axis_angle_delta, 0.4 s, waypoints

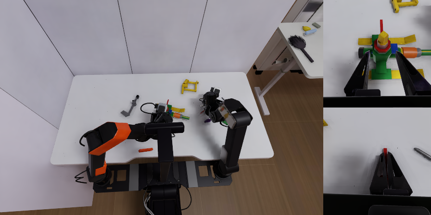R 426 -343 14, 79 -37 -49, -42 -91 0, 5. L 284 -20 102, 82 -27 -51, -31 -95 1, 43. Camera -144 24 921, 49 -3 -87, -5 -100 1

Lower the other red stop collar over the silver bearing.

right position: 0.0 0.0 2.5; rotation: -0.04 0.90 -0.44 0.3; gripper: 0.0
left position: 0.0 0.0 0.0; gripper: 4.4
